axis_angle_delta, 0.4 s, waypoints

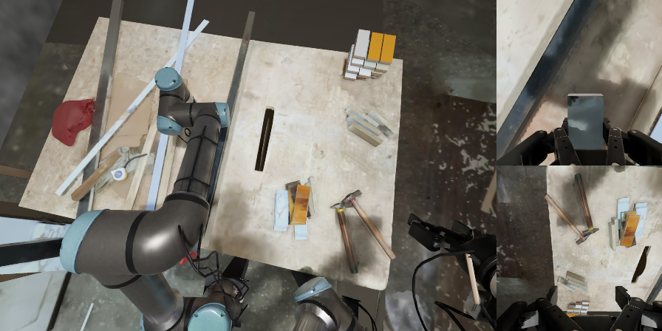R 375 -269 422, 46 1 -89, 1 100 2, 87. L 701 437 75, 3 1 -100, -47 88 0, 51. Camera 330 97 935, 22 10 -97, 14 -99 -7

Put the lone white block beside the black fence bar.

left position: 13.0 -0.7 -3.0; rotation: -0.02 0.14 -0.99 3.2; gripper: 1.1
